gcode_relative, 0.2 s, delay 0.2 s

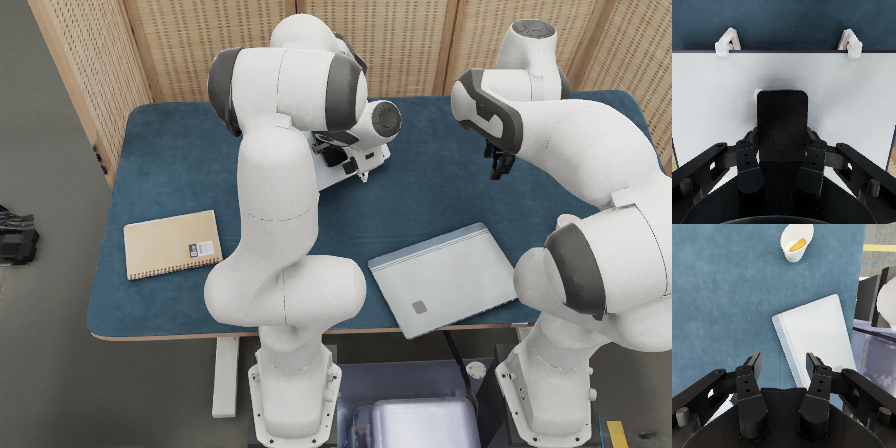R 342 -152 270, 0 0 -100, -100 -4 0, 53. L 542 179 117, 54 34 -77, -52 85 0, 50. Camera -523 176 1251, 59 -1 -81, -1 -100 0

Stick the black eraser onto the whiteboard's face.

T1 G91 G1 X0.0 Y0.0 Z0.0 A0.0 B0.0 C0.0 S52.3
T2 G91 G1 X0.0 Y0.0 Z0.0 A0.0 B0.0 C0.0 S78.6
